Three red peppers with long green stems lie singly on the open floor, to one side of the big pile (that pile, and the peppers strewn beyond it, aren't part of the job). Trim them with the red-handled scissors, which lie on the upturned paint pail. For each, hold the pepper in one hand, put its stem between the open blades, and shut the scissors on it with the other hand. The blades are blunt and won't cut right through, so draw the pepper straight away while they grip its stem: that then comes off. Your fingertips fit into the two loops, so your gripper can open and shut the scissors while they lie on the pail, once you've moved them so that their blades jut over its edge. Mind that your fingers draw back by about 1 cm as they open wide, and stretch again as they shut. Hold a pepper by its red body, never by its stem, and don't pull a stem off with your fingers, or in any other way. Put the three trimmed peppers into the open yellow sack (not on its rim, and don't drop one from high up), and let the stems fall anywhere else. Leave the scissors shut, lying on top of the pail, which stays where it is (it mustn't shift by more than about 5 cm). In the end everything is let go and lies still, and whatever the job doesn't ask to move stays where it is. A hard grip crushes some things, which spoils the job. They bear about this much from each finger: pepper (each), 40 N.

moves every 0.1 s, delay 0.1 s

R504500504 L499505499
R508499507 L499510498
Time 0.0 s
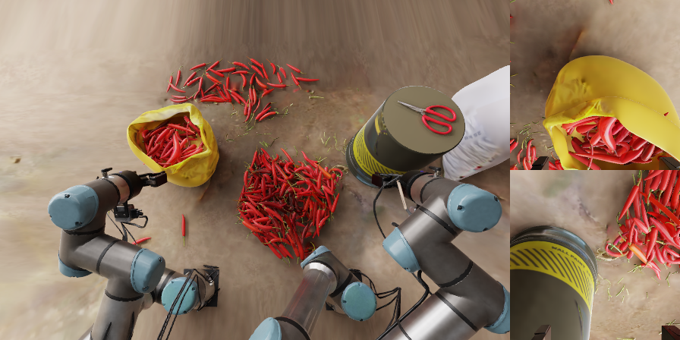C571 R589682304505588548400503504087 L407682310502586551400500502087

R519498517499506503500 L498523494499500500500
R529497526498511506500 L496535491497500500500
R537496533495522512500 L494555485493499500500
R542496538493531516500 L492571481488498500500
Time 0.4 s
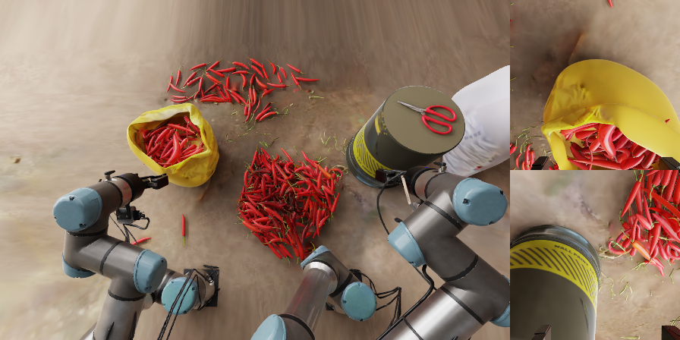C571 R594682308504588547400500510087 L406688308501587549400500502087

R544495540491540520500 L491586477483496500500
R545496541489546522500 L490596474479496500500
R545496541488551522500 L490603473476495500500
R545496541488553522500 L489607472475494499500
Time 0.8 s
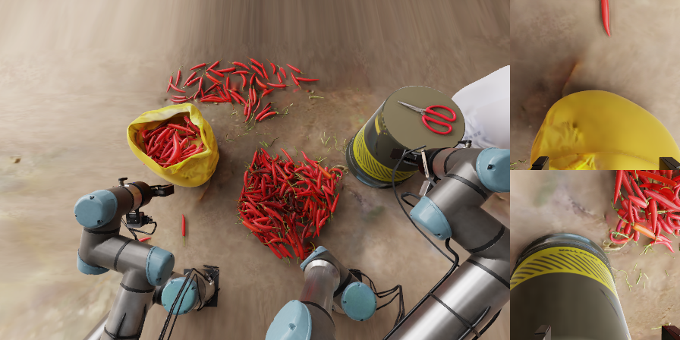C571 R605681317503592539411485543087 L404709303500593536400500500087

R545496541487555520500 L489609471474494498500
R545496541487555519500 L490609472474493498500
R545497541487556517500 L490606473476493497500
R545497541487556516500 L491604475478494497500
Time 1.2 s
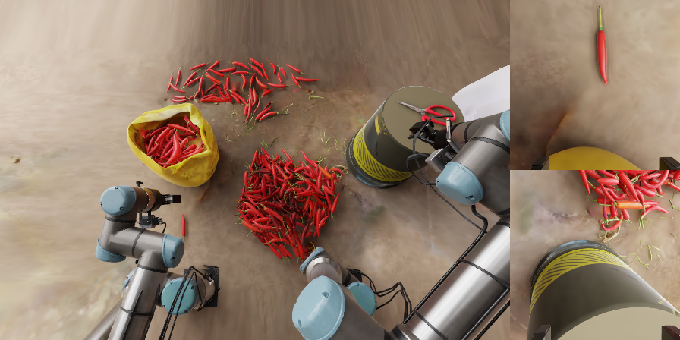C571 R616679326502596528442478579087 L401735297499599515400500494087

R546497541487557514500 L493592479483495498500
R546497541486557512500 L494581483488497498500
R546496541486558510500 L496562488492498499500
R546496541486558508500 L497547492496499499500
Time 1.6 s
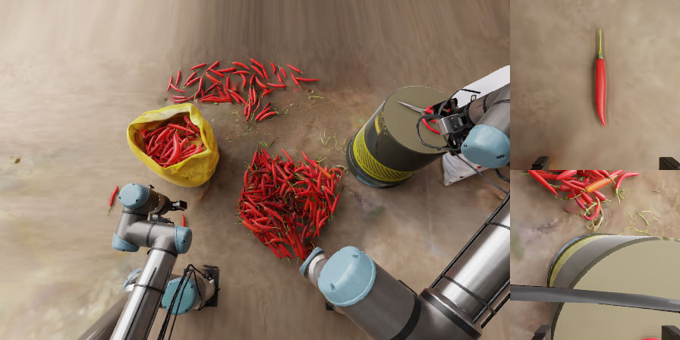C571 R627679336501599517488483598087 L399756292500600502400500491087

R548496543486557506500 L498530495
R550496545486555504500 L499518497
R550496545489545503500 L500509498
R550497545491535502500 L500504499
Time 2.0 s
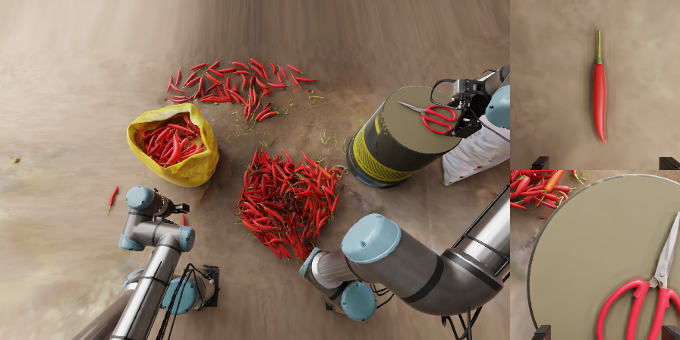C571 R639677346500600505534495594087 L399763291500600500400500490087

R541498537494523501500
R533499530497513500500
R522500519498507500500
R514500511499504500500
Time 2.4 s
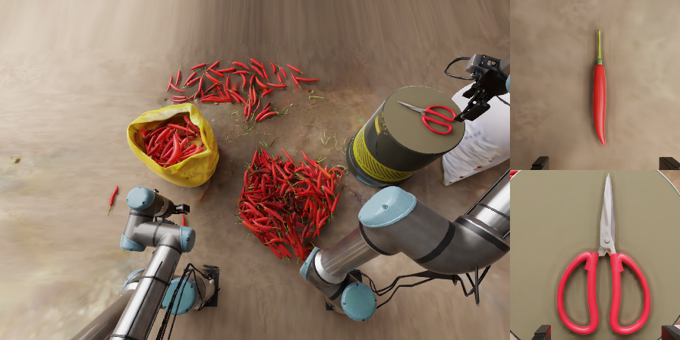C571 R649677354500600500551500586087 L399764291500600500400500490087

R508500506
R504500503
R502500501
hold
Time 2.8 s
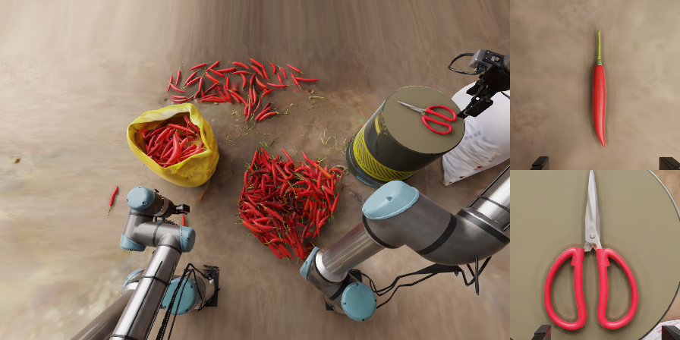C571 R651677355500600500552500585087 L399764291500600500400500490087

hold
hold
hold
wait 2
R496503501500499500463 L500503496500500500460
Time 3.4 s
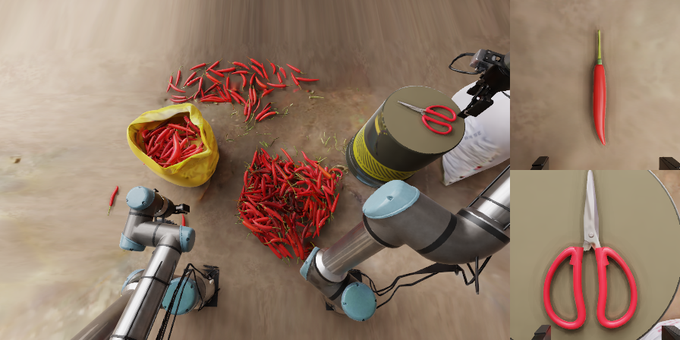C571 R651677355500600500553500585087 L399764291500600500400500490087

R492506501500499500463 L501505493500500500460
R483514502500499500463 L503512483500500500460
R473519503 L504518474
R471527503500499500471 L505529465499499500467
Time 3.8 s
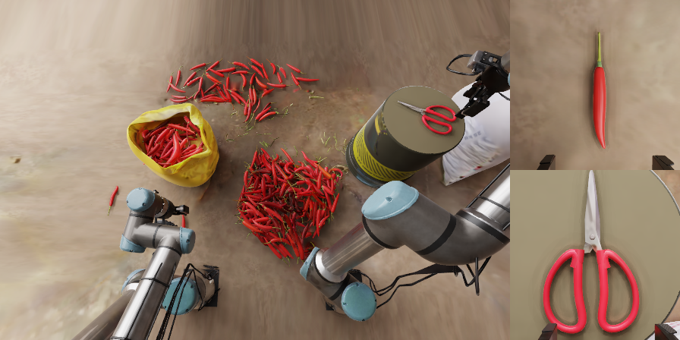C571 R649679356500600500552501585062 L399765289500600500400500490062

R471533503500498500488 L506537460499499500483
R478535502 L506543463
R485536501 L505545468
R490532501 L504543476
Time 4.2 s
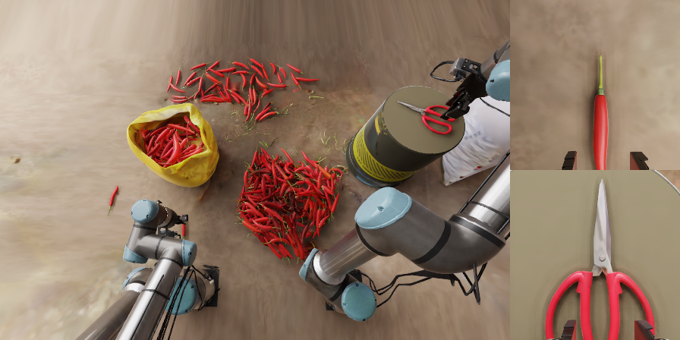C571 R643687357499600499551501586050 L400774280500600500401500489046

R494528500 L503539483
R496521500 L502531489
R497515500 L501524493
R498509500 L500515496500500500485
